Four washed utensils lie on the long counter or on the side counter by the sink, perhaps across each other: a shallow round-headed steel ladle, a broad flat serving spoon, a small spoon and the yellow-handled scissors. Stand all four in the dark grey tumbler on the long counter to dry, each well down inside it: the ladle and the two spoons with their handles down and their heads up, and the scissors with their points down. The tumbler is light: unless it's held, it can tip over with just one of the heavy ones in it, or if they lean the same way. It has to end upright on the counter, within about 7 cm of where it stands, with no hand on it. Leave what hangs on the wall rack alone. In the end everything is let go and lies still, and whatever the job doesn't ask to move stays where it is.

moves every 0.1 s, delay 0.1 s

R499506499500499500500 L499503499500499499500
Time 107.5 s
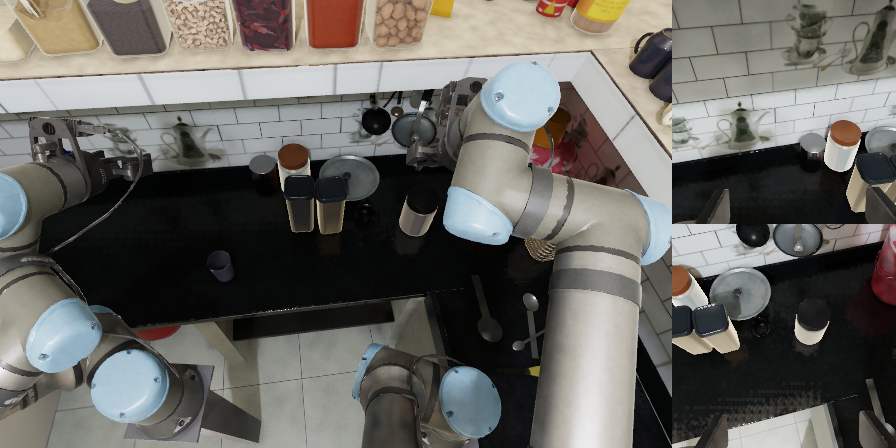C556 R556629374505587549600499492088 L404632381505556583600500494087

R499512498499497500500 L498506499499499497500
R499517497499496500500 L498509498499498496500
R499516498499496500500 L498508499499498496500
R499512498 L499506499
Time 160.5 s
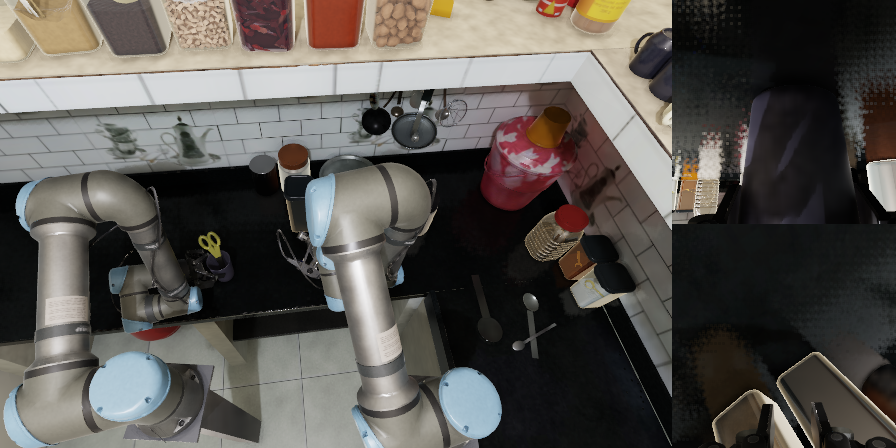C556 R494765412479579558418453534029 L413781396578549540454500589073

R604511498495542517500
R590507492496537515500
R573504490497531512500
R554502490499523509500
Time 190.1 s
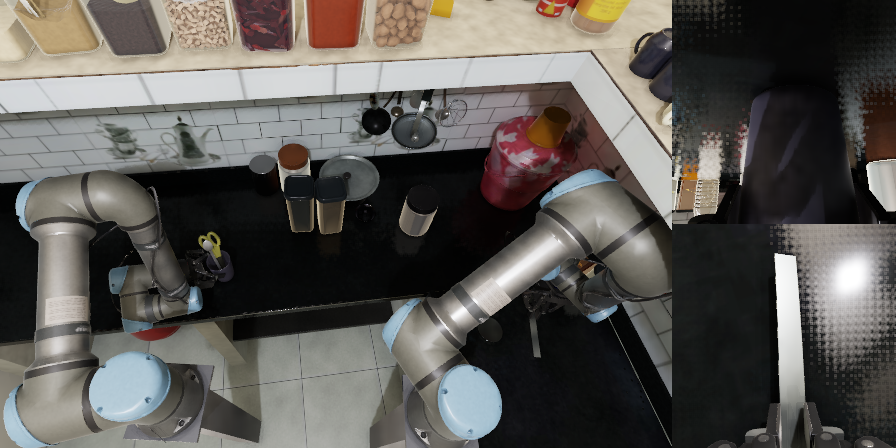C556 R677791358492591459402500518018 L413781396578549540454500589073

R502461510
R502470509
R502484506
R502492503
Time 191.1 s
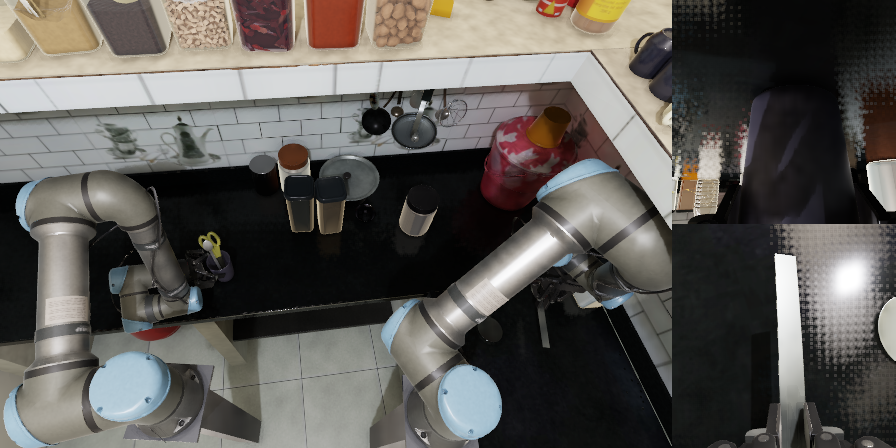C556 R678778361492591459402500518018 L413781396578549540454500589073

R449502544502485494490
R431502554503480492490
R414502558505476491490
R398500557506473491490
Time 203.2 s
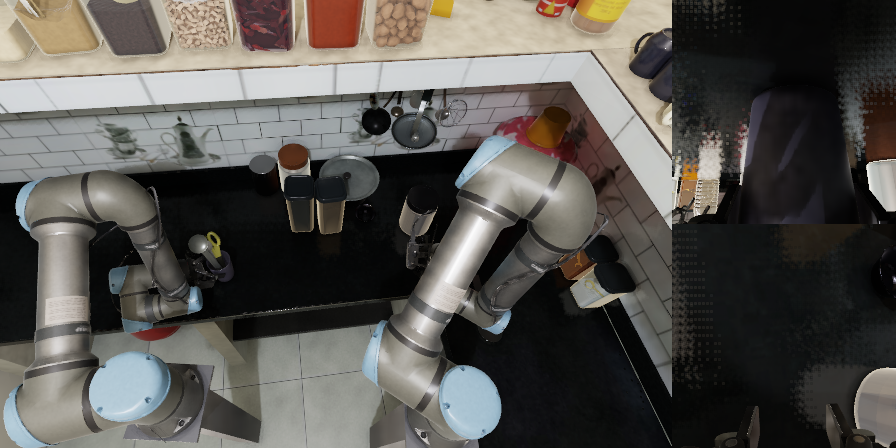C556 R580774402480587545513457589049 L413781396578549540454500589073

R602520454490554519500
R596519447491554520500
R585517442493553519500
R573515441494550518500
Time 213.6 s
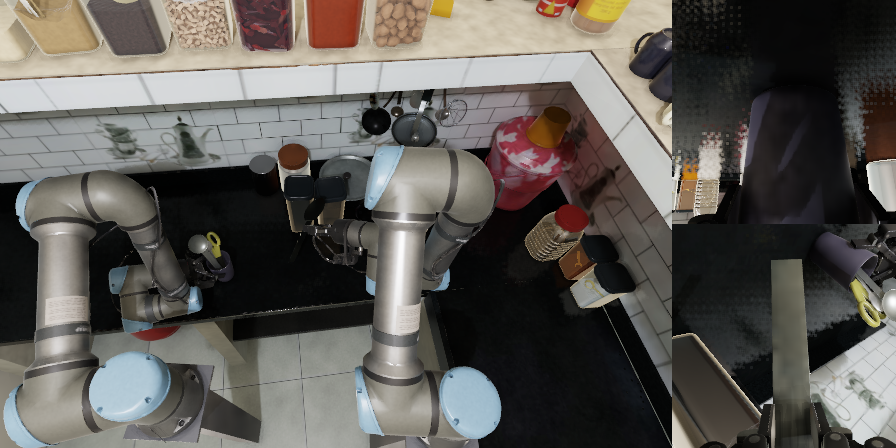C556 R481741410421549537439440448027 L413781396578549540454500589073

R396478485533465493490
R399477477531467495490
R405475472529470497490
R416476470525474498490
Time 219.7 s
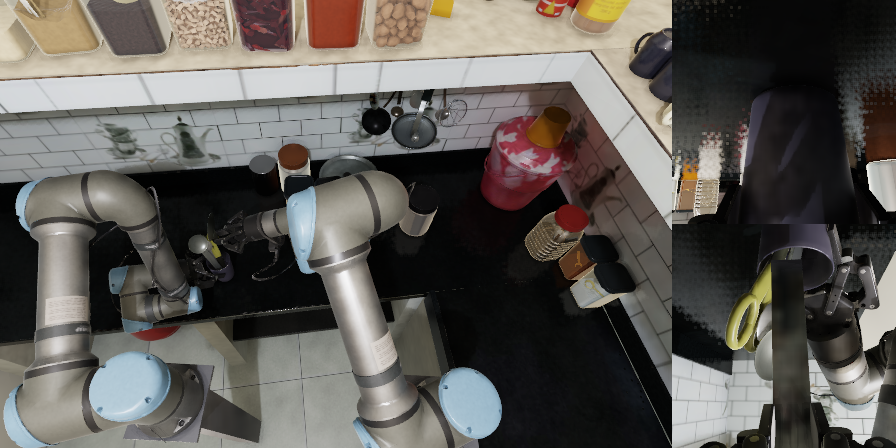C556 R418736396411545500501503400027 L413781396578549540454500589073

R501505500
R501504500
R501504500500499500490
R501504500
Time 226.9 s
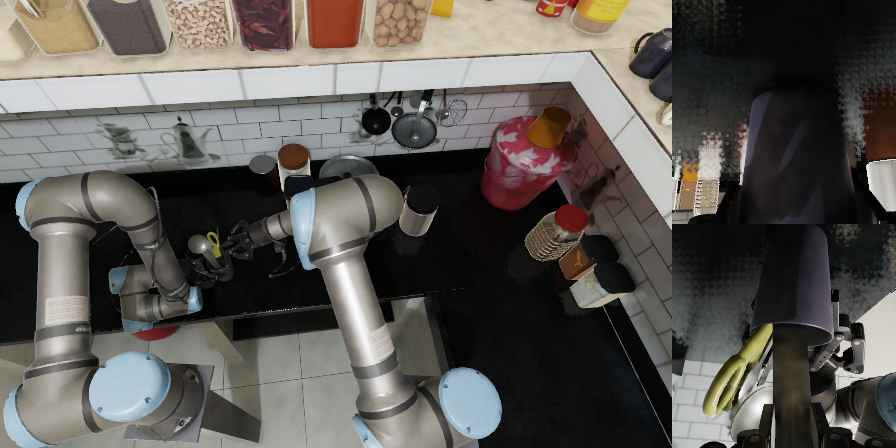C556 R419753396412544482525511404027 L413781396578549540454500589073

R500504499
R500504500501500501490
R500504499
R500505499
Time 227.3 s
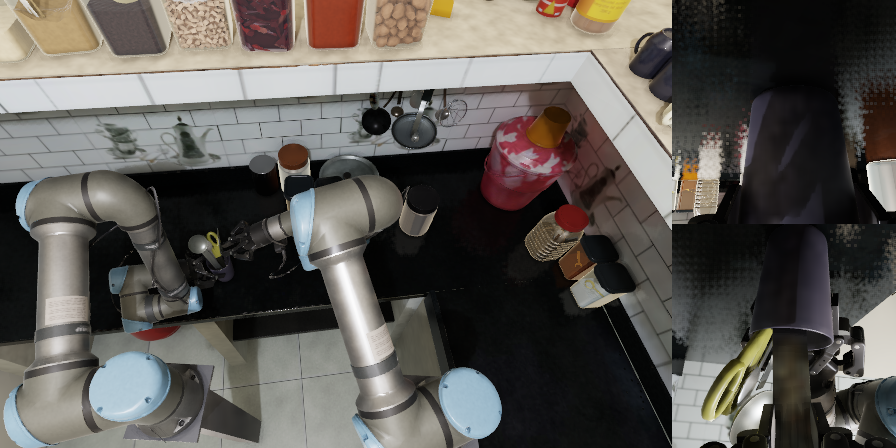C556 R419754396412544483525511404027 L413781396578549540454500589073

R501504499
R501504499
R501504499
R501504499
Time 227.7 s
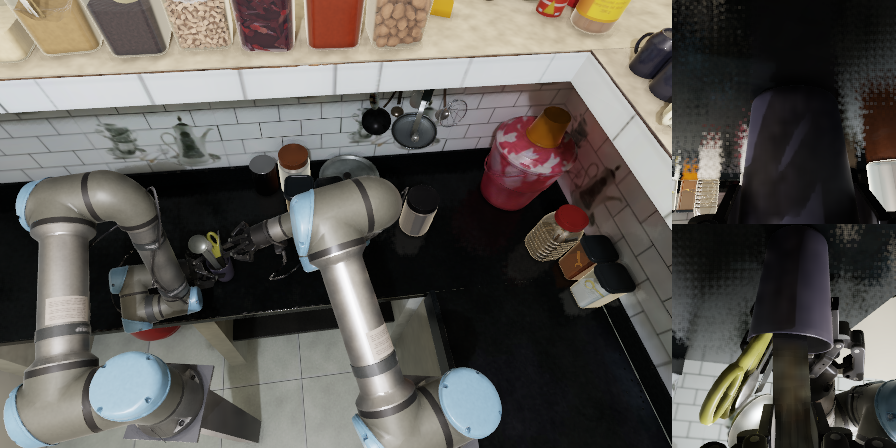C556 R419755395412544483525512404027 L413781396578549540454500589073

R500504499501500501490
R500504499
R500504499
R501503500
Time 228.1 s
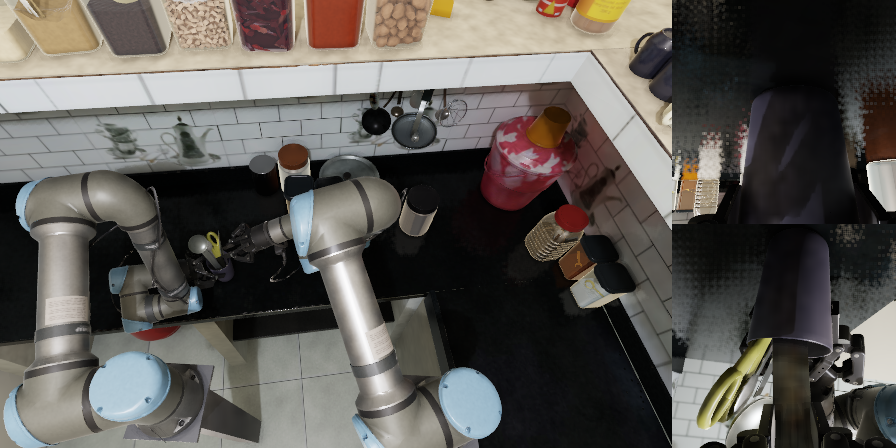C556 R419757395411543483525513404027 L413781396578549540454500589073

R501503500
R501504500
R500504499500499500490
R500504499
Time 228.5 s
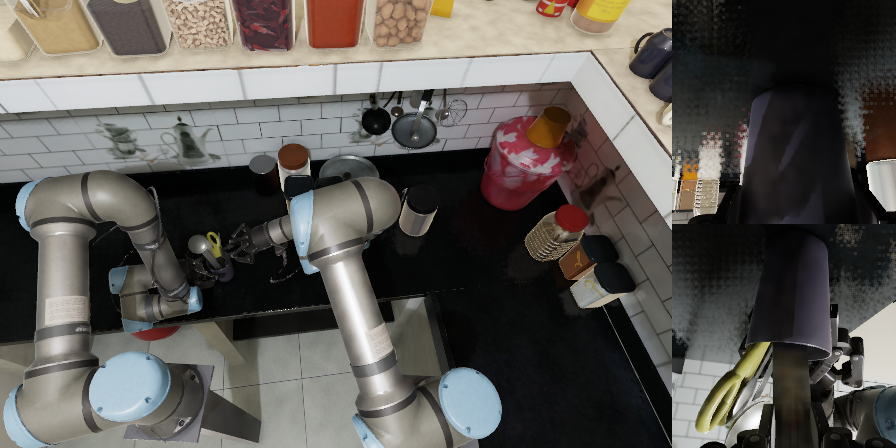C556 R419757395411543483525513404027 L413781396578549540454500589073

R500504499
R501504499
R500504499501500501490
R500504499
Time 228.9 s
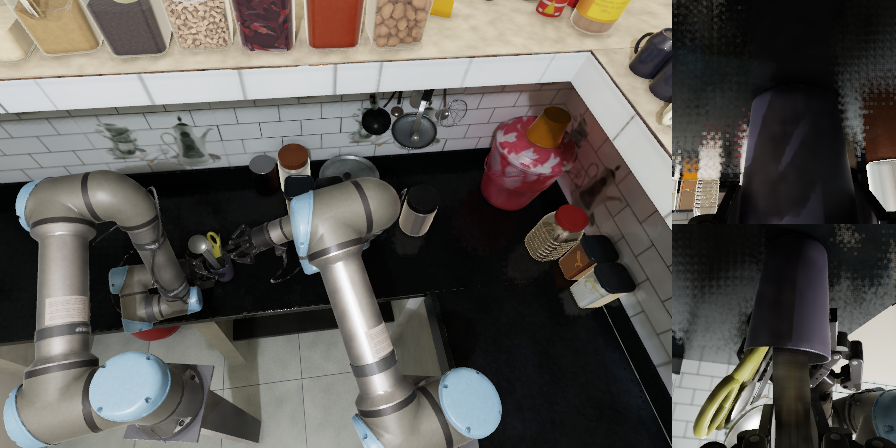C556 R419758395411543483525513404027 L413781396578549540454500589073

R501504499
R501504499
R501503499
R500504499
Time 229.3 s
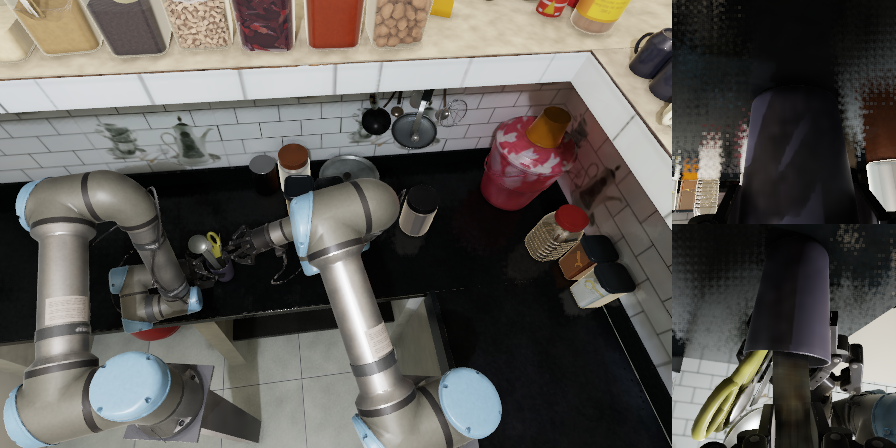C556 R419759395411543483525515404027 L413781396578549540454500589073

R500503500
R500504500
R500504499
R500504499
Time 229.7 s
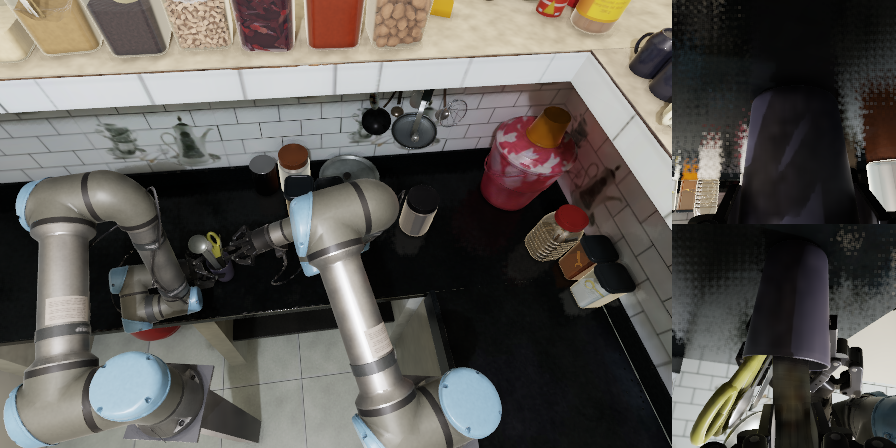C556 R419760395411543483525514404027 L413781396578549540454500589073

R500504499501500500490
R500503500
R500502500
hold
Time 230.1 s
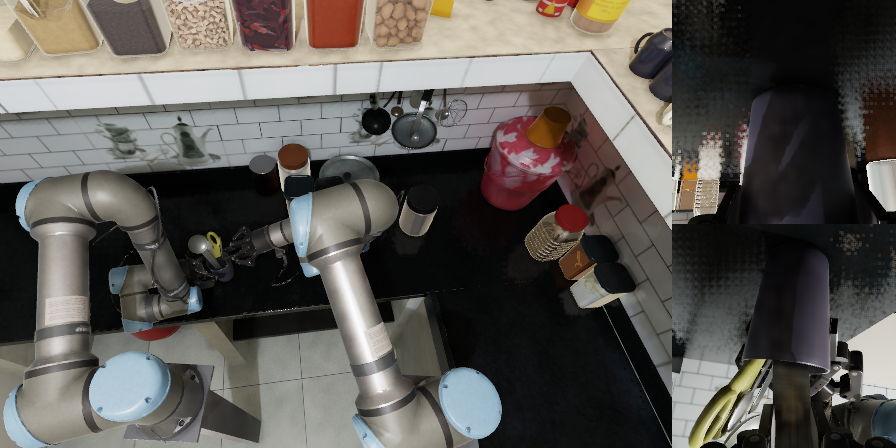C556 R419761395411543483525515404027 L413781396578549540454500589073

hold
R501501500500500500520
R501501500500500500520
R500501499500500500520
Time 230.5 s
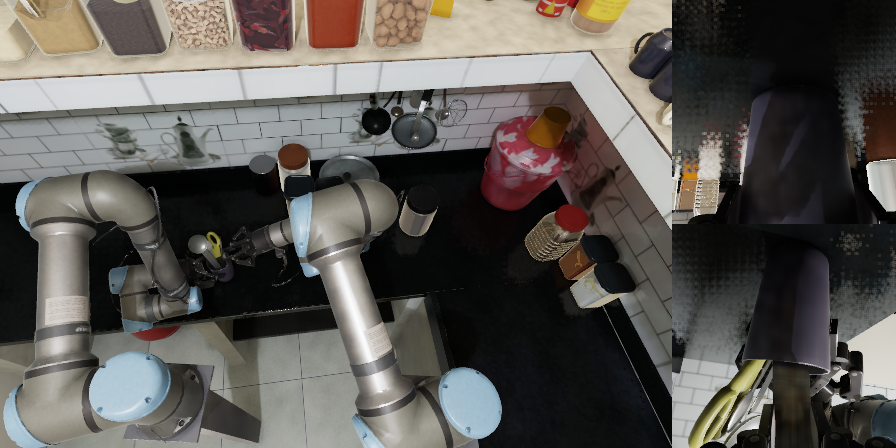C556 R419761395411543483525515404027 L413781396578549540454500589073

R500501499499500500514
hold
hold
hold
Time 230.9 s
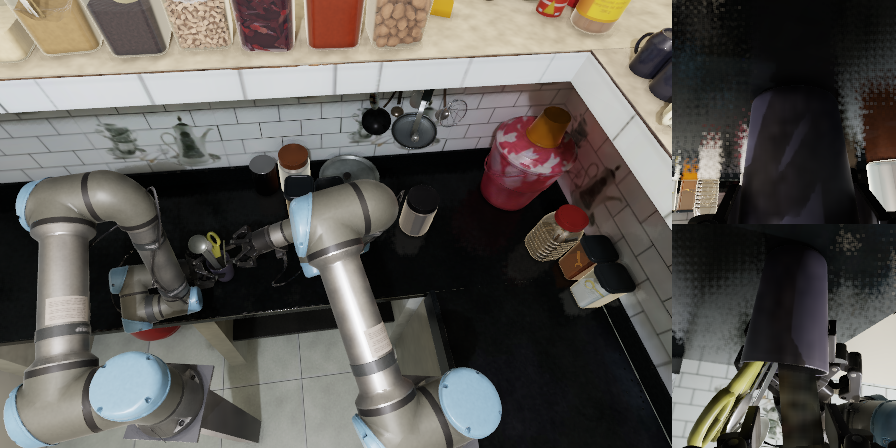C556 R419761394411543483525515404047 L413781396577549540454500589073

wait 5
R506498502
R511496503
R516494504
R511494503
R511494503500500500505
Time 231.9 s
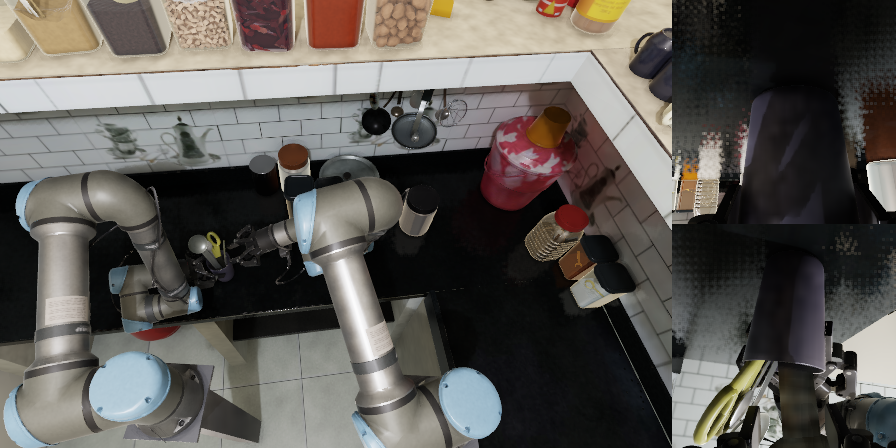C556 R423760395411542483525515404047 L413781396577549540454500589073

R512493502500500500505
R515491503501500500505
R515491503
R514491504
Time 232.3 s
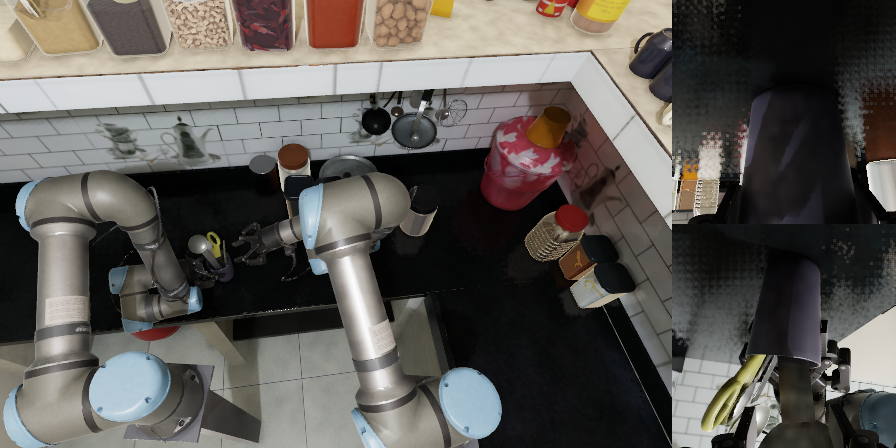C556 R427758396411543483525515404052 L413781396578549540454500589073

R510493502
R522483503500500500516
R535473505500500500516
R544465507500500500529
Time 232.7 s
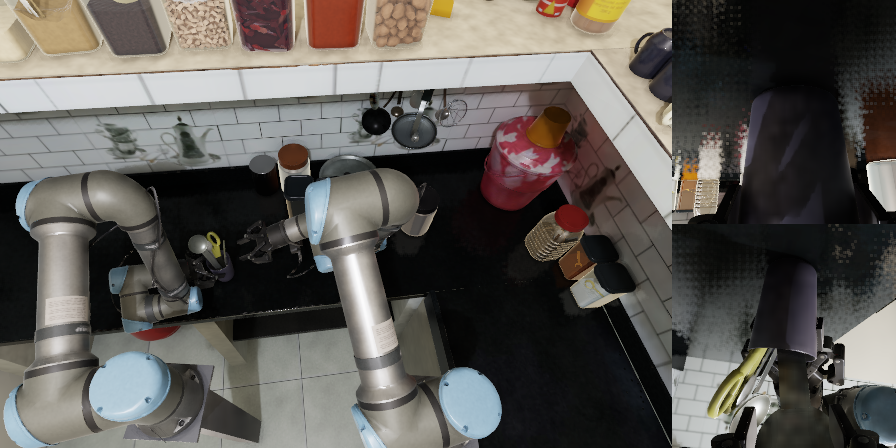C556 R433754396411543483525515404059 L413781396578549540454500589073

R540467506500500500517
R531475504500500500519
R523481504500500500508
R511491502500500500506
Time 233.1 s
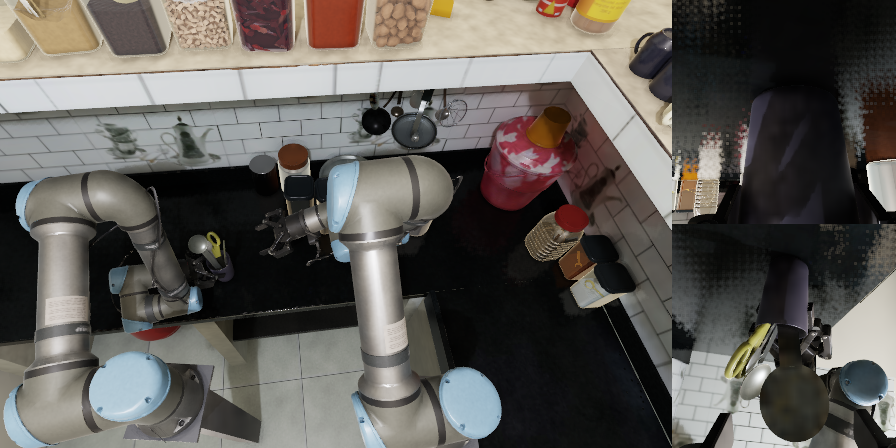C556 R447744398411543483525515404084 L413781396578549540454500589073

R505495501
hold
hold
L500500500500500500514
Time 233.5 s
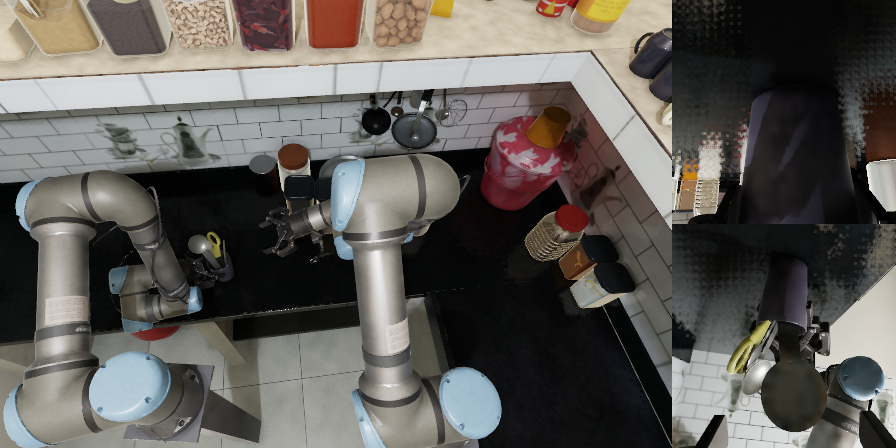C556 R449742398411543483525514404088 L413781396578549540454500589073

L500500500500500500514
L500500500500500500514
L500500500500500500508
hold
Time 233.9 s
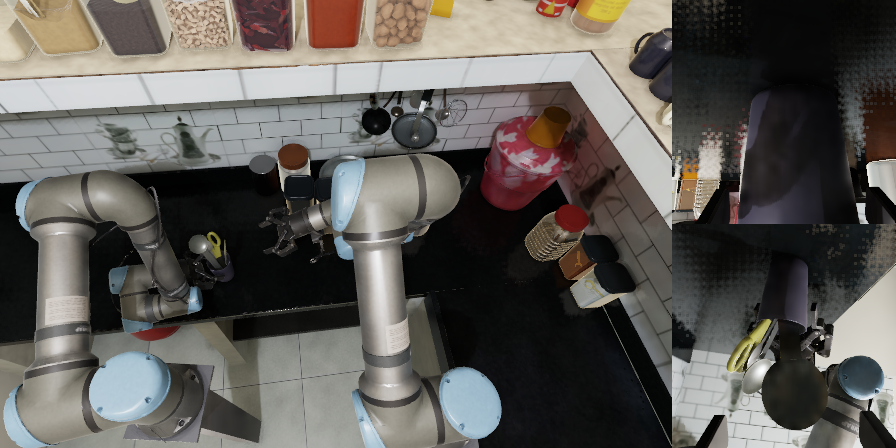C556 R449742398411543483525515404088 L413781396578549540454500589087

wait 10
L493494496
L486488492
L473477485
L467472481
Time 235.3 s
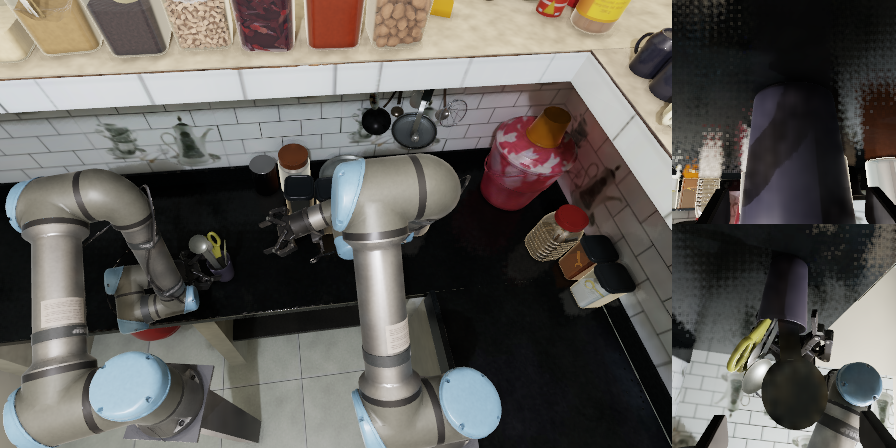C556 R449742398411543483525515404088 L410779394578549540454500589087

L462469479
L464470480
L472477485
L480482488
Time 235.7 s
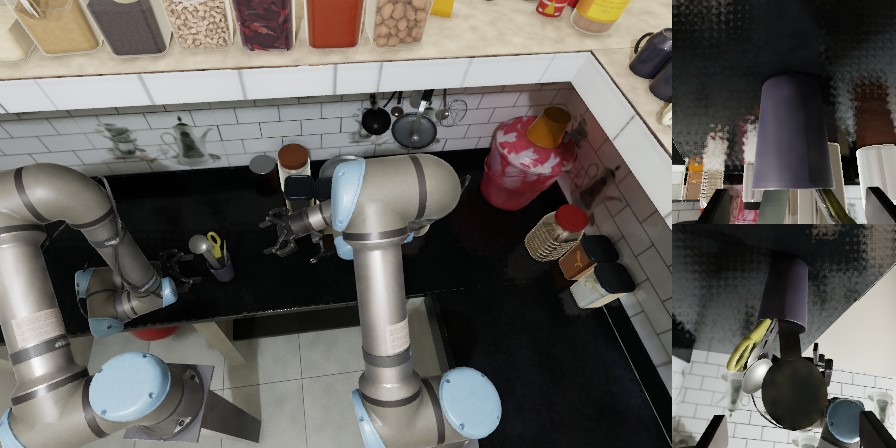C556 R449742398411543483525515404088 L397769388578549540454500589087

L491492494
L496495497
L500500500
hold
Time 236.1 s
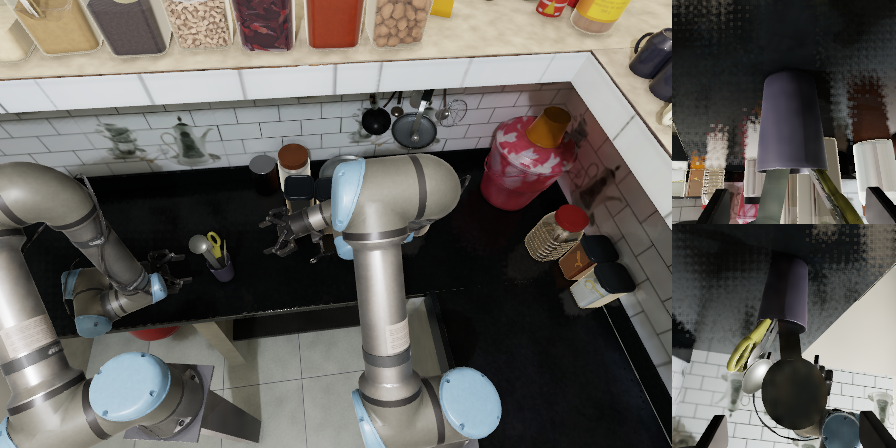C556 R449742398411543483525515404088 L393765386578549540454500589087

hold
hold
hold
hold
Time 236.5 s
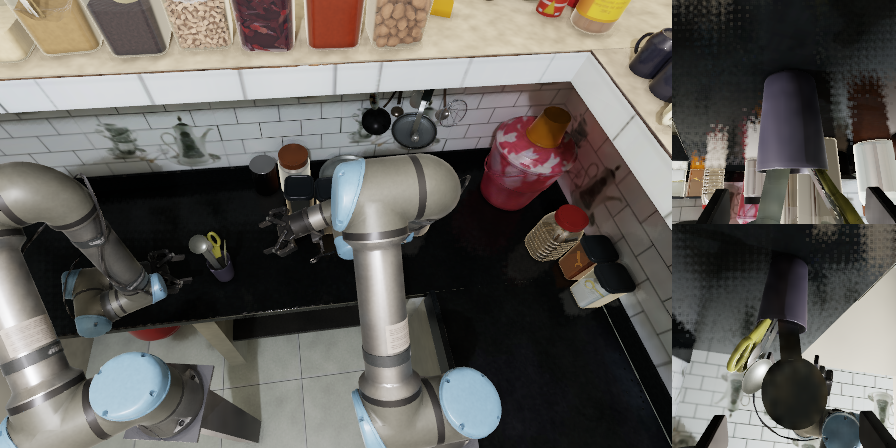C556 R449742398411543483525515404088 L393765386578549540454500589087

hold
hold
hold
hold
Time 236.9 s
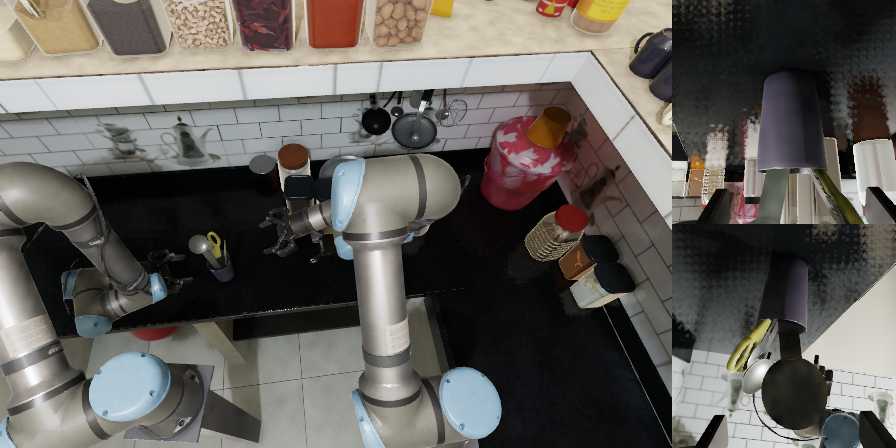C556 R449742398411543483525515404088 L393765386578549540454500589087

hold
hold
hold
hold
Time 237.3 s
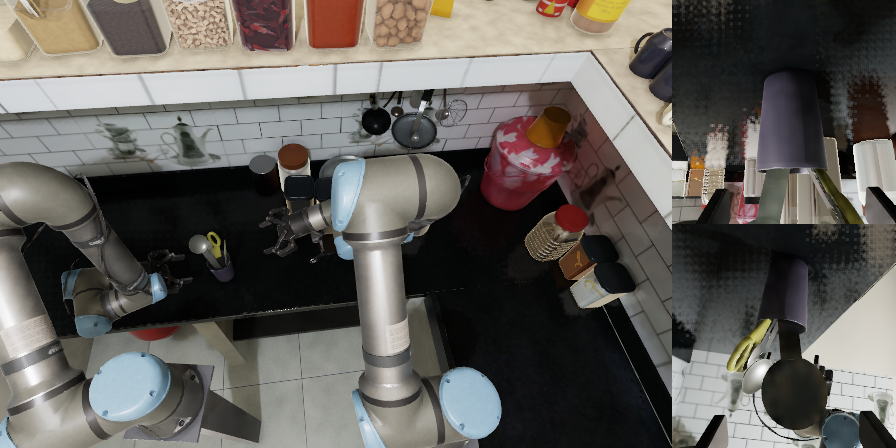C556 R449742398411543483525515404088 L393765386578549540454500589087

done
